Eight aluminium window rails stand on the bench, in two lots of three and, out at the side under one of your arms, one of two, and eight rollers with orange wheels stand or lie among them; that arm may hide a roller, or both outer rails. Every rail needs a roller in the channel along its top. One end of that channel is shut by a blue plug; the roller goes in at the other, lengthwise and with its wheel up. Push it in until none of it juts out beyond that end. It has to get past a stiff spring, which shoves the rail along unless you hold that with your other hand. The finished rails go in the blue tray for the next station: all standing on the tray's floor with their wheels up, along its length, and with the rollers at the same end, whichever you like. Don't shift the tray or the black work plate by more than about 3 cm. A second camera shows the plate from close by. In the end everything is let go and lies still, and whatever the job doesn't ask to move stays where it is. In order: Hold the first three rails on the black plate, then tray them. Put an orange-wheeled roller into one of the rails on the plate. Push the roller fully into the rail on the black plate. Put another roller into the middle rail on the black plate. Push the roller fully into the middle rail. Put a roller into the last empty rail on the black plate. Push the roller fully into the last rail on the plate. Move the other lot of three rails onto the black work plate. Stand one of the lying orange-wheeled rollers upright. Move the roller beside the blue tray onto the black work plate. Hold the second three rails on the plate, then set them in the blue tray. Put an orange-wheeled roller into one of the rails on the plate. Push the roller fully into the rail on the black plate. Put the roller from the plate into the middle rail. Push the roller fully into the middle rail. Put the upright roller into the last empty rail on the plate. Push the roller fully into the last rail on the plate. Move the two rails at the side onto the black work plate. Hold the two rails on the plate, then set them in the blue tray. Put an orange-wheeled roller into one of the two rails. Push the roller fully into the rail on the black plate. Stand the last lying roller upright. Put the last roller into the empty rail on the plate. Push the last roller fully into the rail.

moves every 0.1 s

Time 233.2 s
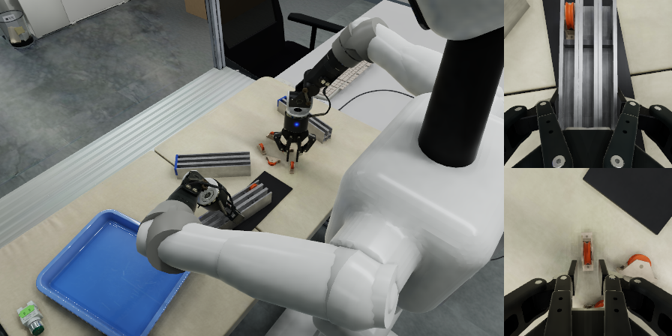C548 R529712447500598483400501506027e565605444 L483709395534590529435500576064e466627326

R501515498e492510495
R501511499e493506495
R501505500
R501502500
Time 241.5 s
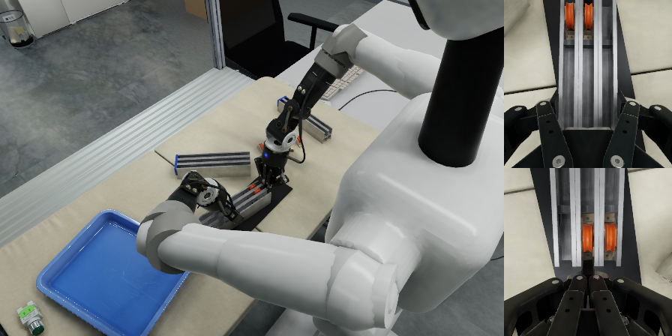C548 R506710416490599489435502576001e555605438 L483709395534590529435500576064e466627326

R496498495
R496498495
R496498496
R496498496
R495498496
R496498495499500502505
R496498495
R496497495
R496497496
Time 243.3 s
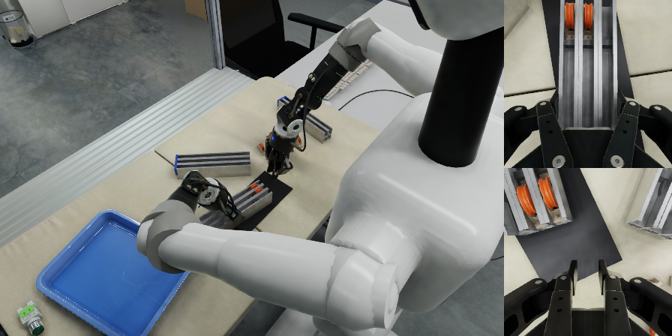C548 R510709432485598491458502591027e564604444 L484708395534589529436500576064e466627326

R504498531500518500500 L498500499
R504498531500518500500e516506507
R504499531501518500500e515507506 L498500500
R505500530500519500500 L498500500
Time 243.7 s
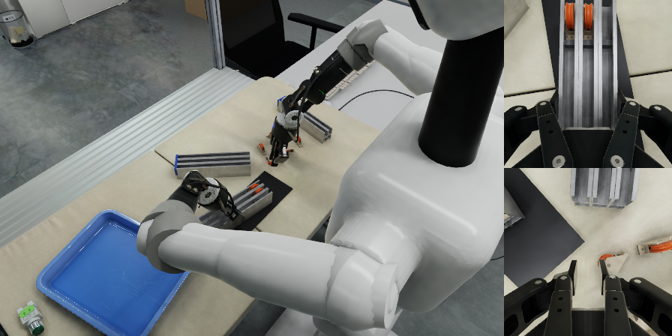C548 R512708447483599496487502599027e570606446 L484708395534589529436500576064e466627326

R504499530500519500500 L498500500
R504498531500518500500
R504499530500518500500
R504499531501518500500
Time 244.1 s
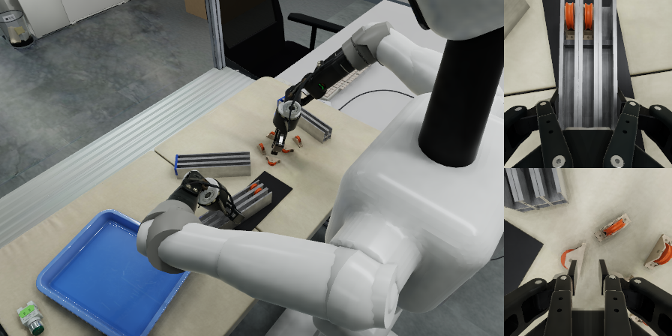C548 R514708460483599501514502599027e573608447 L483709395534590529435500576064e466627326

R504499530500518500500
R504499530500518500500
R503500518500510500500
R503500514500509500500
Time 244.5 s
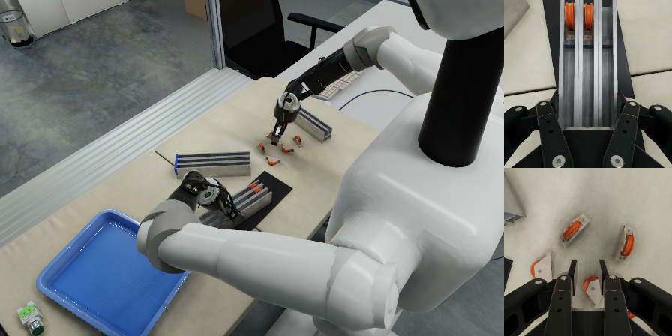C548 R515707470483599504534502594027e574610447 L483708395534590529435500576064e466626326

R502499517500511500500
R502499517501510500500
R501500510500506500500
R501500508500505500500
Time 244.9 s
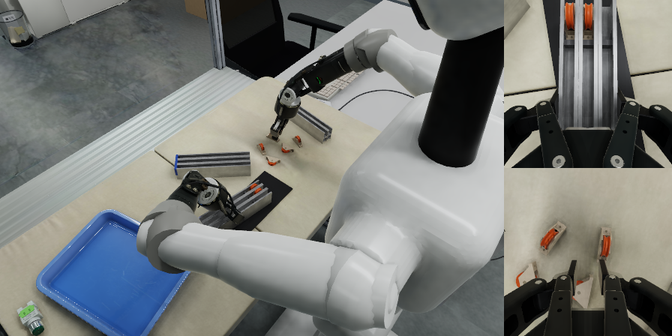C548 R517707476484599507546501589027e574611447 L483708395534590529435500576064e466626326

R500500508500506500500
R500500507500505500500
R500501506500505500500
R500501506500505500500
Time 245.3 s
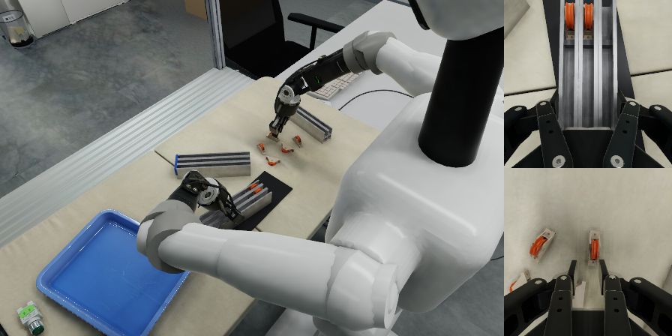C548 R517707479485598508552501586027e573612446 L483708395534590529435500576064e466626326

R500501506500504500500
R500500506500504500500
R500500503
hold
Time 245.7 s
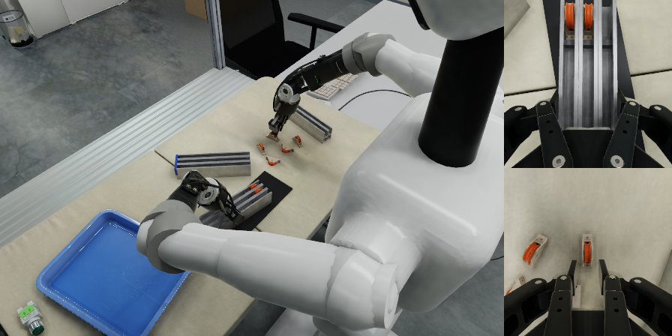C548 R518707482485598509556501583027e572614446 L483708395534590529435500576064e466626326

hold
hold
R500507499500497500500
R500514499500495500500
R501518499500496500500
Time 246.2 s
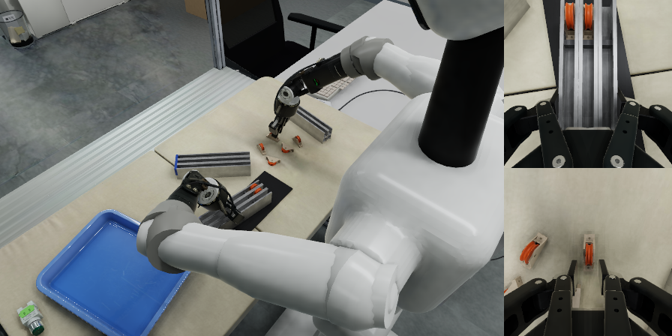C548 R517711482484598508553502585027e572616445 L483708395534590529435500576064e466626326

R501518499
R501514499
R501510499
R500505500
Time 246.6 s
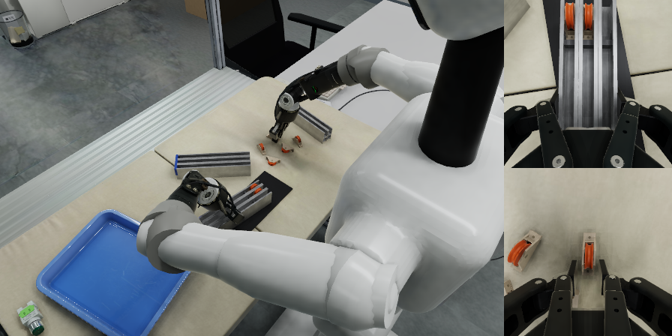C548 R518715481484598508552501585027e570620443 L483708395534590529435500576064e466626326

R500502500
R499500499500500500478
R499500500500500500478
R499500500500500500489
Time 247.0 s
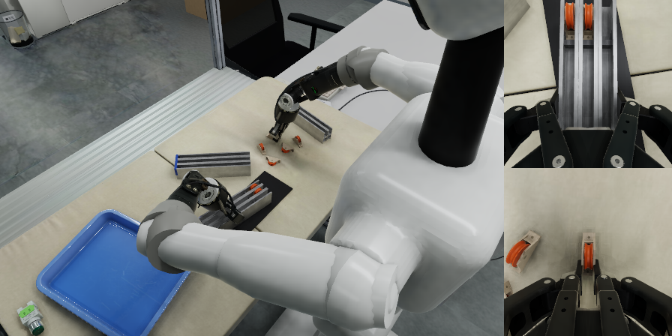C548 R518716482484598508552501585014e570621443 L483708395534590529435500576064e466626326

R500500499500500500493
R500500499500500500493
R500500499500499500493
R500487497500495500490
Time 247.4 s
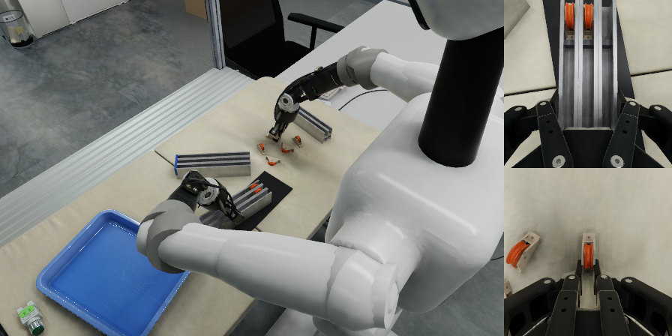C548 R517715481485599508551501586014e570620443 L483708395534590529435500576064e466626326

R500475495500491500490
R500477487500487501490
R501486476500483500490
R502494469500481500490
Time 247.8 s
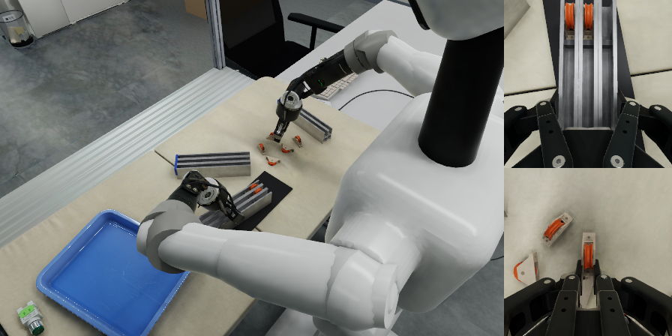C548 R517709474484599504535502594014e574612447 L483708395534590529435500576064e466626326

R501496469500481501490
R502498468500481500490
R502498469500481500490e508495503
R502498468500481500490e507497503
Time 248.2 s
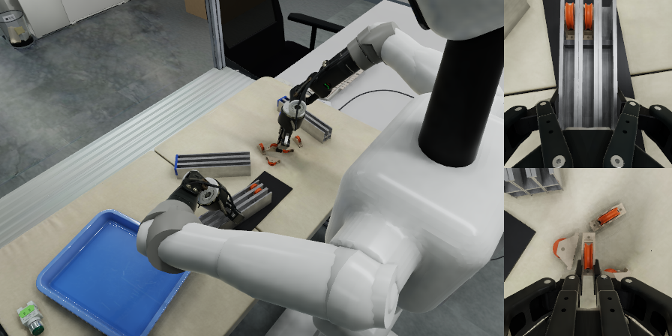C548 R517708460483599500507501600014e576608448 L483708395534590529435500576064e466626326

R503499467499482500490
R502499466499482500490
R501498468500481501490
R501498466500481501490
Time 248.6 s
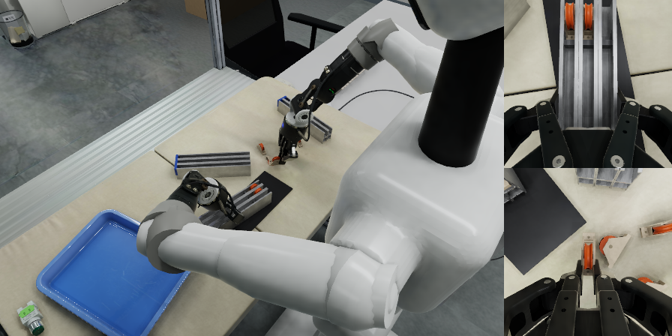C548 R518709444484598494476502597014e576606448 L483708395534590529435500576064e466626326

R501498466500481500490
R501498466500481500490
R500498469500482500490
R500499480500489500490
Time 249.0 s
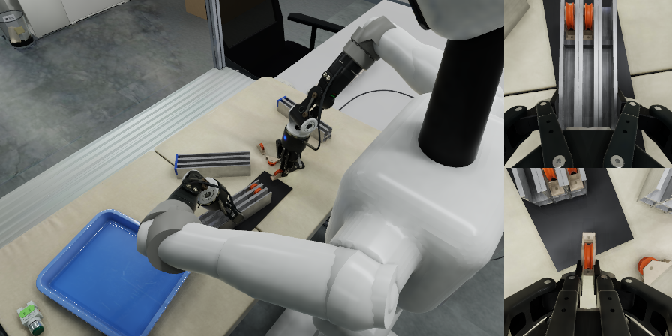C548 R519708430486599491453502588014e573605448 L483708395534590529435500576064e466626326

R500499484500491500490
R500499483500490500490
R499499483499490500490
R500499487500492500490e499502499
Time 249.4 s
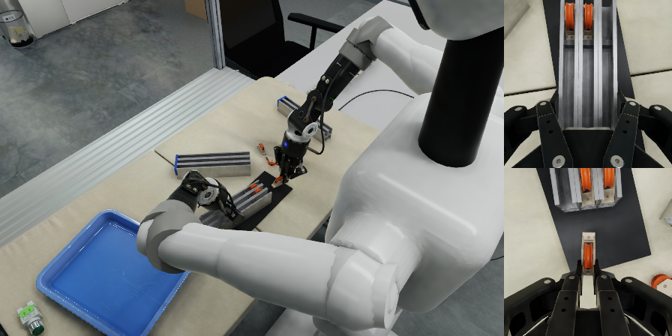C548 R519708424487599489443502582014e571605447 L483708395534590529435500576064e466626326

R500499491500495501490e501502500
R499500492499497501490
R498500494500497500490
R497500492500496500490
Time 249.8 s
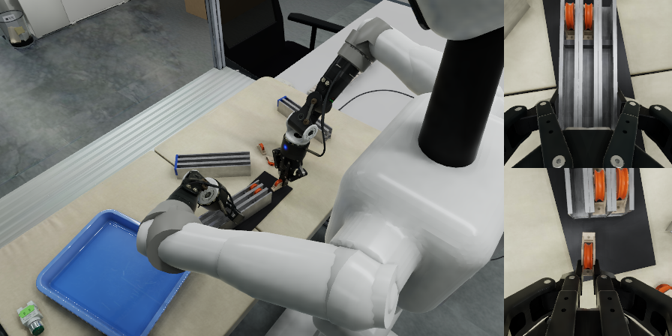C548 R518708421487598488438501579014e570605446 L483708395534590529435500576064e466626326

R497500493500496500490
R497500493500496500490
R498499495500497500490
R499499498
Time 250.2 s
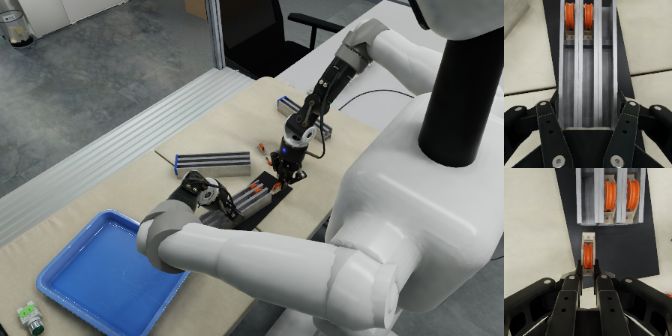C548 R517708418488598487435502576014e568606446 L483708395534590529435500576064e466626326

hold
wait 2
R498499500
R496499498
R494499497
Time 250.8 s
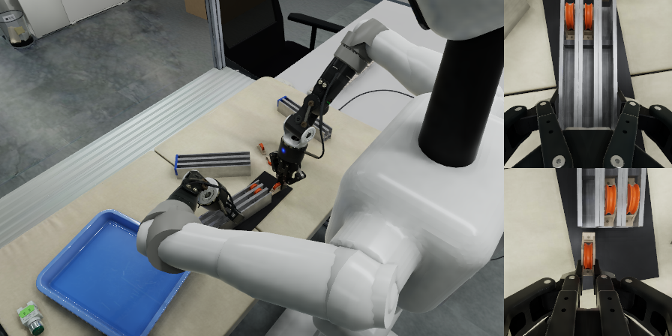C548 R516708418488598487435502576014e568606445 L483708395534590529435500576064e466626326

R494499496
R494499496
R496500498
R498500499
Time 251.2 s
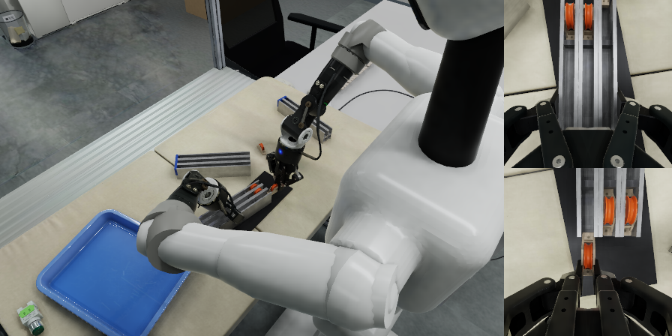C548 R515708417488598487435501576014e566606444 L483708395534590529435500576064e466626326

hold
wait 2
R497502497
R493503495
R489503491
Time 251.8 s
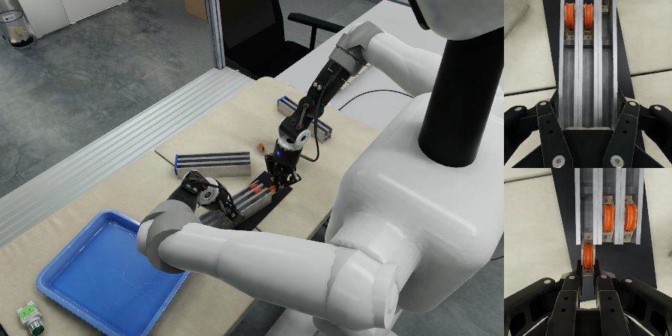C548 R512708415488598487435501576014e564607444 L483708395534590529435500576064e466626326

R486501488
R491501492500499500514
R497501498500499500510
R500501500500500500507
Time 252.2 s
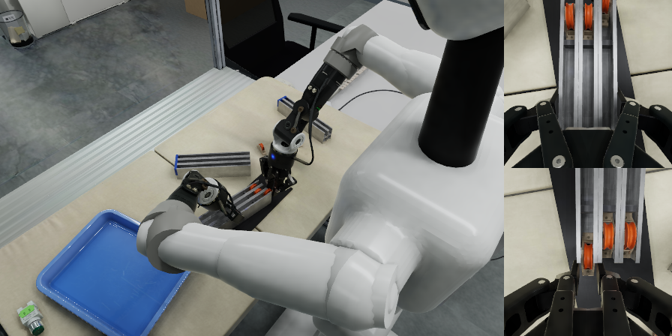C548 R509708413488598487434501576022e562607442 L483708395534590529435500576064e466626326

hold
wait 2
R510503507
R516505513
R516505512
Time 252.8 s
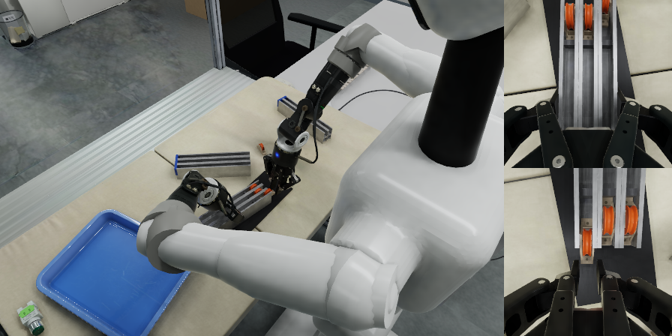C548 R513710416487598488435501576022e564607443 L483708395534590529435500576064e466626326

R508503505500501499483
R503501501500500499483
R501500500500500500491
hold
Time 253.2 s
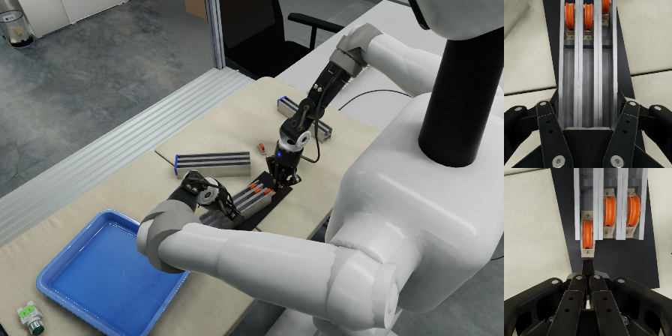C548 R514710416488598488435501576002e565608444 L483708395534590529435500576064e466626326

hold
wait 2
R496500496500500500505
R491500493
R489499491
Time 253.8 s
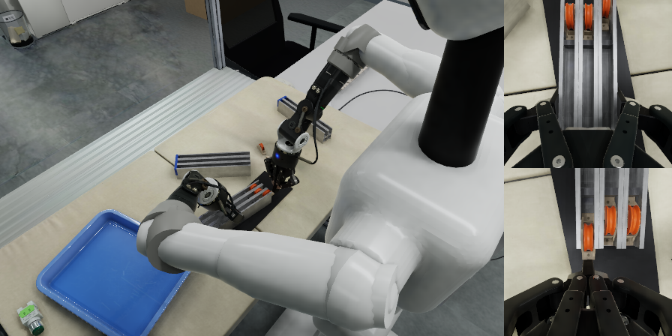C548 R512710414488598488435501576001e564608443 L483708395534590529435500576064e466626326

R491499493
R495500496
R495499497
R493499495
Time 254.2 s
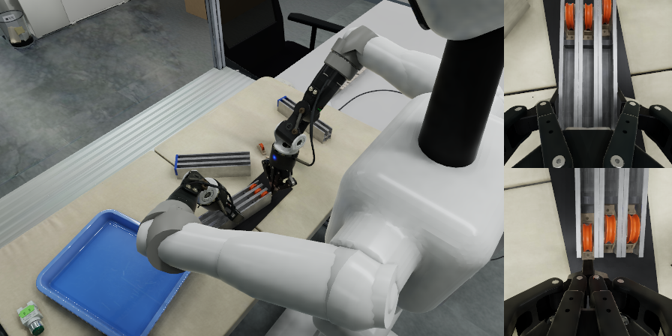C548 R511710413488599488435501576001e562608442 L483708395534590529435500576064e466626326

R491498493
R491498492
R493498495
R495498496
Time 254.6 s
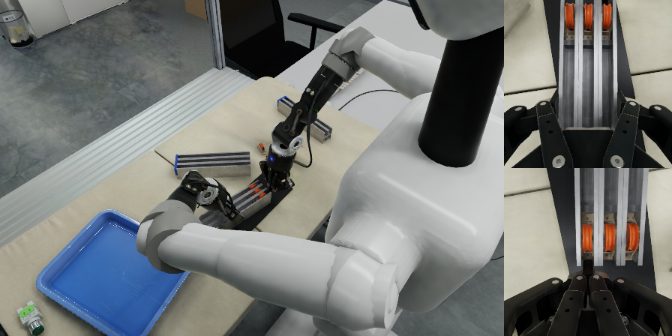C548 R509710412489599489435501576001e560609441 L483708395534590529435500576064e466626326

R495498496
R495498496
R495498496
R495498496
R495498496
R495498496
R495498496
R495498496
R495498496
R495498496
R495498496
R495498496
R502499501
R508500507
R507488510498503504540
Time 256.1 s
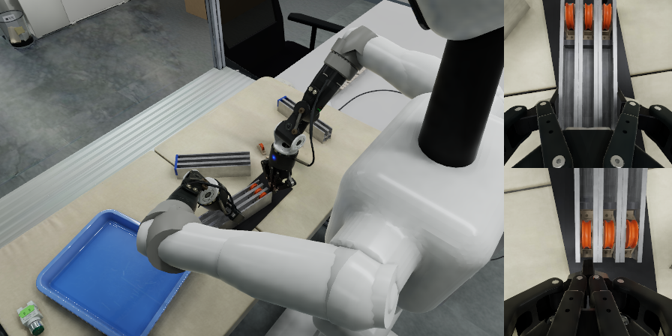C548 R511709413487598487435501576008e563608442 L483708395534590529436500576064e466626326

R503474511497507507540
R485479516496510510540 L499489499500497500490
R472490520496511511540 L498478499500494500490
R477498515497508507538 L496478500501495501490
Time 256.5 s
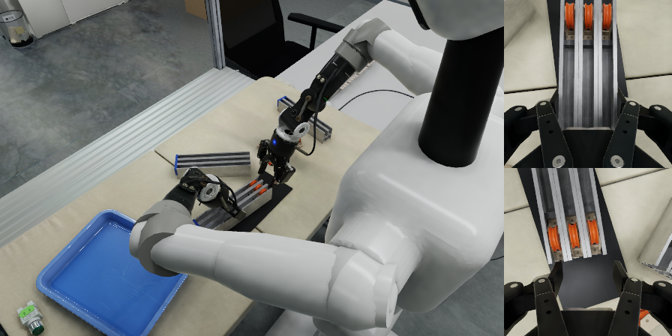C548 R505702419473595485445497583060e569606446 L484705394533590530432501574064e464624324

R478499513497508507523 L491479497501491501490
R472498515496510510508e505515500 L486477493500486500490e486482480
R476498512496508508500e504514500 L486480494501488500490e489483484
R478501514496508508500 L482488490501489500490
